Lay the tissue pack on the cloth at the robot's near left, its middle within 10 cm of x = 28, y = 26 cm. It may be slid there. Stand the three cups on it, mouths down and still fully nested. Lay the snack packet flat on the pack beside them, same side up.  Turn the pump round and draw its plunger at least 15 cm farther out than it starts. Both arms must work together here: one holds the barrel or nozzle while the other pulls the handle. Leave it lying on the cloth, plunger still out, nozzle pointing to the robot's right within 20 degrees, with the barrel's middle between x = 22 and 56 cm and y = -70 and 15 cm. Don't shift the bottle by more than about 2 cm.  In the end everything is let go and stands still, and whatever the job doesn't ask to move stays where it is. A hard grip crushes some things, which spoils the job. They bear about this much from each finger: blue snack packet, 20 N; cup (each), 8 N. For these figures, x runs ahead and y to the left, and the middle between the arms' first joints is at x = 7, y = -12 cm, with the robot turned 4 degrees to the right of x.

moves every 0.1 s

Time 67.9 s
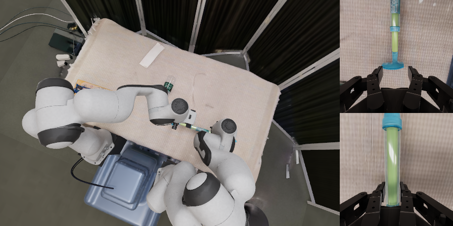C578 R564793276501600499468500405026e531644209 L508772295500600500469500405050e412643279

R498500500 L499499502
hold
hold
hold
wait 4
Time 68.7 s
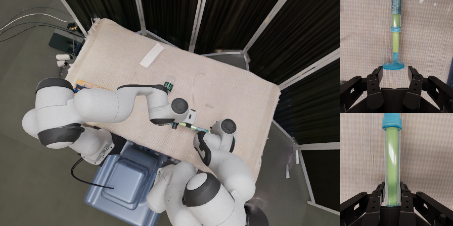C578 R564793276500600500468500405026e531644209 L508772295500600500469500405050e412643279

hold
hold
hold
hold
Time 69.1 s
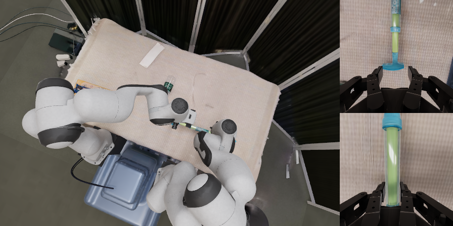C578 R564793276500600500468500405026e532645209 L508772295500600500469500405050e412643279

hold
hold
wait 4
L498501499
L499506499
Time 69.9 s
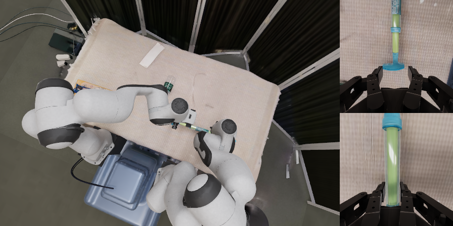C578 R564793277500600500468500405026e532645209 L509772295500600501469501405050e412643279

L500511500
L502525499499501501500
L505538498
L507546496
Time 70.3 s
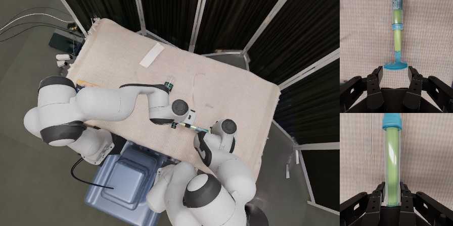C578 R564793277500600500468500405026e532645209 L508776297499600504466503406050e414644281

L509550493496499499500
L509547493496498499500
L509543493496498499500
L510534494497497499500
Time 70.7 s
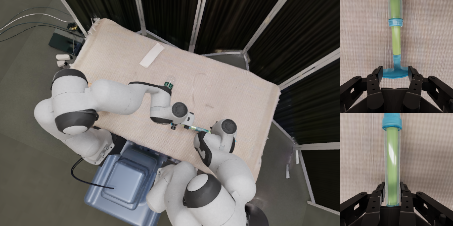C578 R564793276500600500468500405026e532645209 L507787296498600503465502406050e420648289

L511527495497497498500
L511518496497497498500
L510511496498497498500
L510507497498497498500
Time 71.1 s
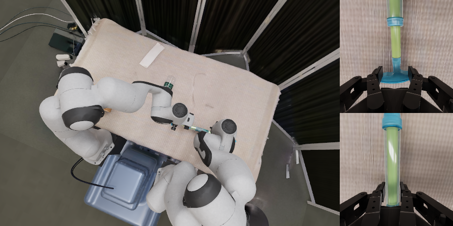C578 R564793276500600500468500405026e532645209 L508792296498600502466501406050e424650292

L509506496498498498500
L509506496498498498460
L508506496498498498460
L507506497498498499460
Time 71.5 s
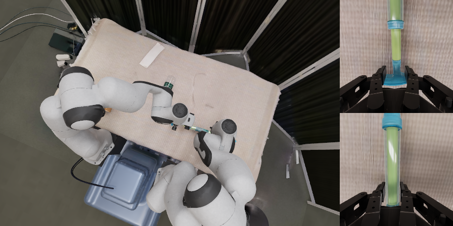C578 R564793276500600500468500405026e532645209 L509793295499600501466501406032e424651293

L505505498499498499463
L503503499499499500473
L502500500500500500483
L501499501500500500484
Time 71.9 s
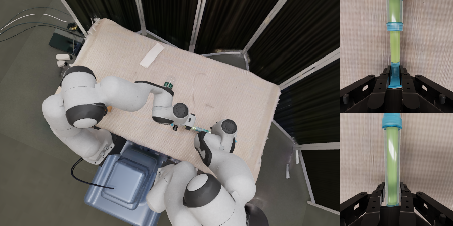C578 R564793276500600500468500405026e532644209 L510794295499600500467500405016e425652294

L501499501500500500484
L501499501500500500484
L501499501
L501499501
hold
R498501501
R498501501
R498501501
R498501501
R498501501
R498501501
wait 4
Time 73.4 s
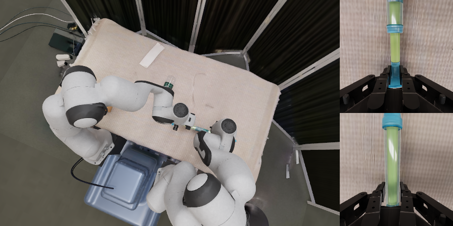C578 R564793277500600500469500405026e532644209 L510794295500600500468500405016e425652294

L495499502
L490499503
L477499508
L464499512
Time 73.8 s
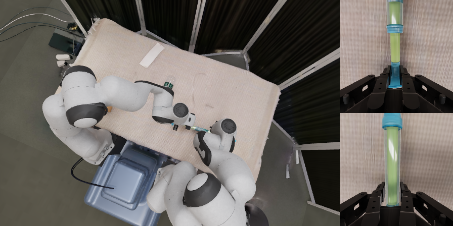C578 R563793277500600500469500405026e532645209 L509794295499600500468499405016e425652294

L449498517
R502500498 L437498521
R503499498 L431497522
R503499498 L428496522
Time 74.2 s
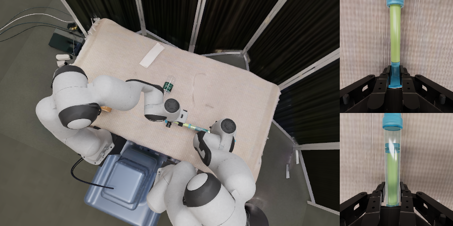C578 R563794277500600500468500405026e532645209 L498795300499600498468498405015e420649293

R502499498 L428495522
R502499498 L429495521503500500490
R502499498e504502494 L430495520504500499490
R502499499e504502493 L430495520504500499490
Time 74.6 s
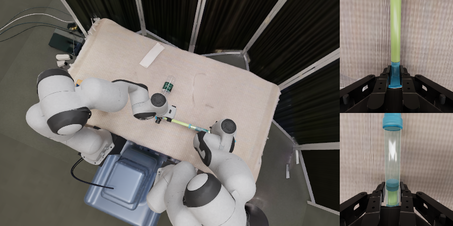C578 R563794277500600500468500405026e532645209 L484795304499600496468496405015e413645288

R502501499 L435497518504500500490
R501503500 L440498517505500500490
R500507500 L453503513505500500490
R500510501 L464507509504500500490
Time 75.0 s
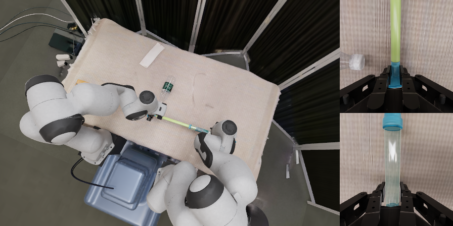C578 R564795276499600501468500405026e533645208 L471795308500600497468497405015e409642282

R500513503 L474510507503500500490
R500514504 L480513507503500500490
R502512505 L484513505
R502510505 L487513502
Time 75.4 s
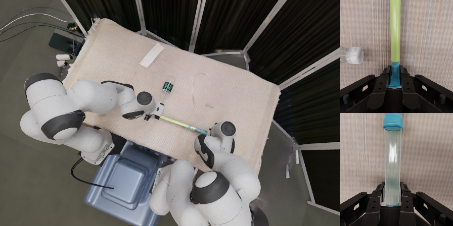C578 R563798275499600501467500406026e537647210 L468797310499600500466500406015e409642284

R503506505 L489510500
R503503505 L490507499
R503501505 L491504499
R502500505 L491504499
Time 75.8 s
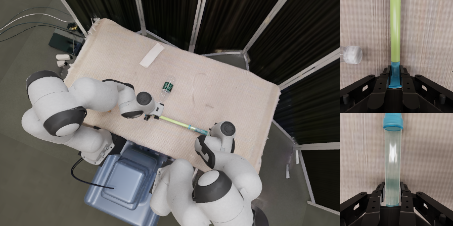C578 R563799275499600501467500405026e538648210 L467799310499600500466500406015e409643286

R502500505499498498529 L491504499500498500540
R502500505499498498529 L491504498500498500540
R502501504499499499529 L491504498500498500539
R501500503499501499519 L492504496500499500530
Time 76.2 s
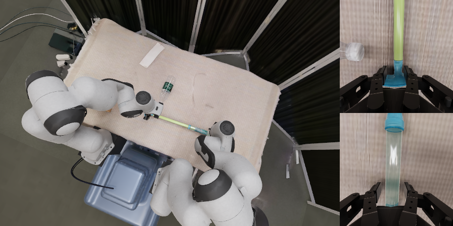C578 R563800276500600500470500404049e539648211 L466799312500600501468500405039e409643287

R502499503500502500510 L494503494499500500521
R501499502 L496502494499500500511
L498501496
L499500497
